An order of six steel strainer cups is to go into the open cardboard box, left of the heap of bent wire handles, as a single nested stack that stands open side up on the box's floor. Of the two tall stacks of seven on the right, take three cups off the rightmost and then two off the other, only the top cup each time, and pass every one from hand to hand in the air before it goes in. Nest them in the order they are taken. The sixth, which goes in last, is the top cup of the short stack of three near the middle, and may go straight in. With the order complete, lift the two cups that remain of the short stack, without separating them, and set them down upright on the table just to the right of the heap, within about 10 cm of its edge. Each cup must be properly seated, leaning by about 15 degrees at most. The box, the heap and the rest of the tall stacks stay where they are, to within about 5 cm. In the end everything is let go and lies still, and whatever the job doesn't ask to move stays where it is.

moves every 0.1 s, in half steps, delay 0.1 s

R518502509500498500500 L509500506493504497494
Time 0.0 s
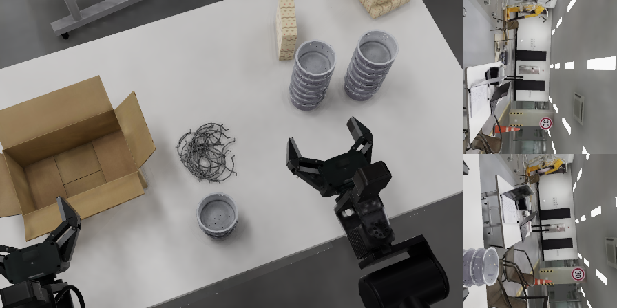C570 R533726350463500593593507537106e586717219 L417711311469482593595498532107e471718182

R534506518501496498500 L518502509484506496494
R550508527502496496500e562492534 L527498513479510494484e452494474
R551508527503496497500e574488541 L536498519473512491487e431494474
R550508527504494495500 L544496520473516493480
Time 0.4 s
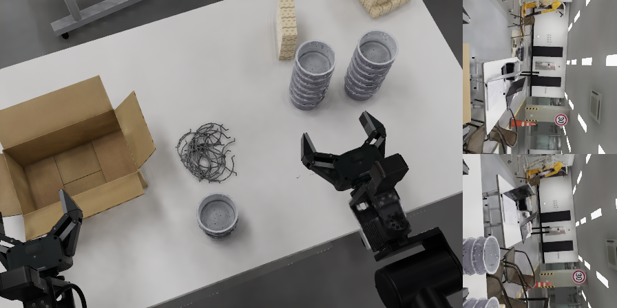C570 R541727354461500592592507539106e592716222 L420713313472497596596497528095e467717180

R546510525502492496500 L546494521473516491487
R551506527502494496495e544486531 L539490522473514491481e433498520
R555506529502496496494e543486533 L538486524473514491487e424498534
R551508527502494496494 L538490524473516493480
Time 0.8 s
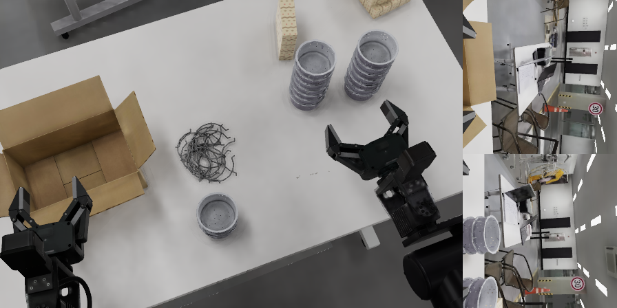C570 R551729359456500590590504544104e601714229 L428714317483520596598494519073e456717182

R551508527 L538488524473514491486
R553508530502496496500 L534486522473514491481
R551508529502494496500 L531482525475512492487e465496592
R550504527 L527484524479510494481e468490590
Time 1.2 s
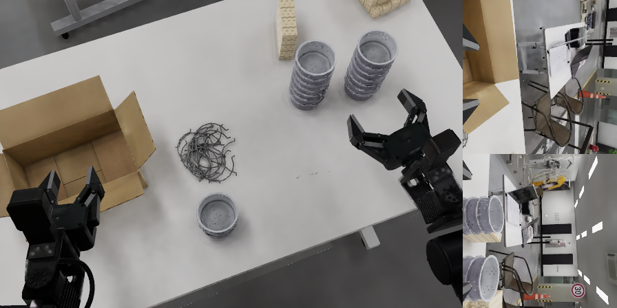C570 R560731364452500588588502548100e606712234 L437715321496542590599490509050e448717196

R542504524503498499500 L518490520480510496486
R534504518 L517492518483508495492
R521502513501498498500 L507490514493504497500
R516500509 L507494509495502496490e482490523
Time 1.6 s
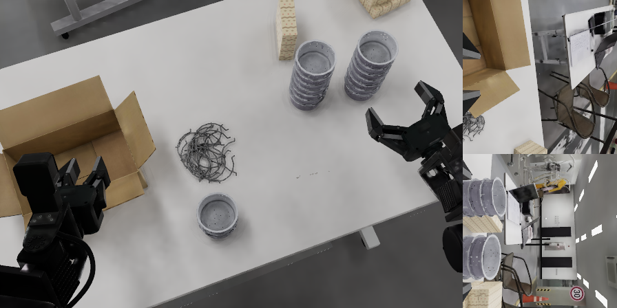C570 R568733368450500587587501550100e607711238 L442714324503555584599488504035e445716212

R518500509 L509502506493504497490e480488522
R518500509 L500500506492502499493
R513500510502498501500 L504498506493502497500
R513500510 L508496507494502498500e484490519
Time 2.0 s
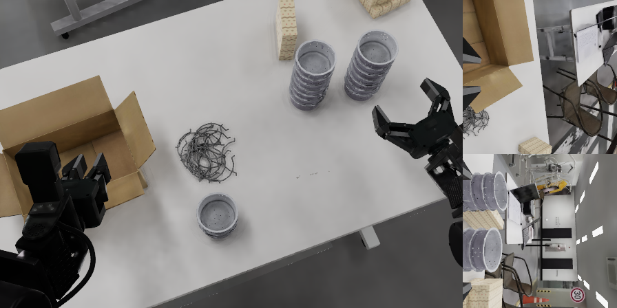C570 R571733369449500586586500551100e608710240 L443714325506559581599486503025e443714216

R515500510 L504498506494502498500e472486515
R516498509501498498500 L504500506494504498500
R510498506 L502500505
R505498504
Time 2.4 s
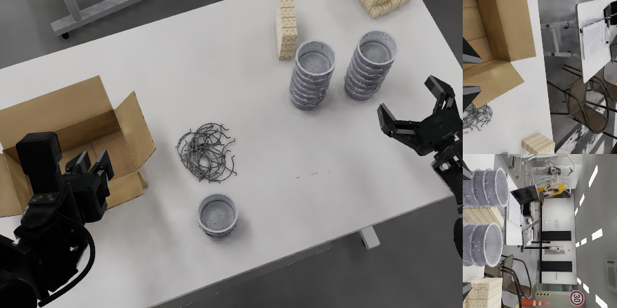C570 R573733371448500585585500552100e608710242 L445714326508562578599484502025e440712219

Le484494496
Le484494496
hold
hold
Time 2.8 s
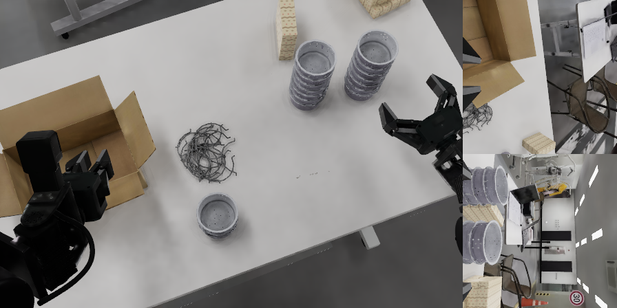C570 R574733371448500585585500552100e608710242 L445714326509562578599484501025e439711219

hold
hold
hold
hold
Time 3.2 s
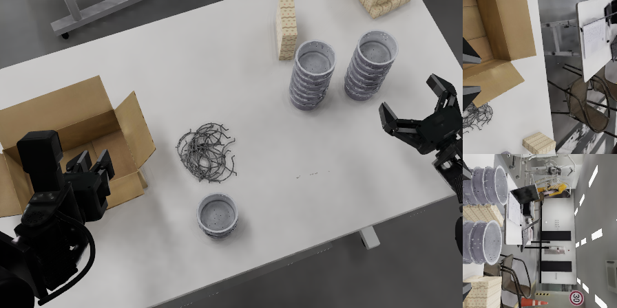C570 R573733371448500585585500552100e608710242 L445714326509562578599484501025e439711219

hold
hold
R499504519 L506500502498500499500
R497508540 L512500507
R492508553500500500495 L519500512496502498500
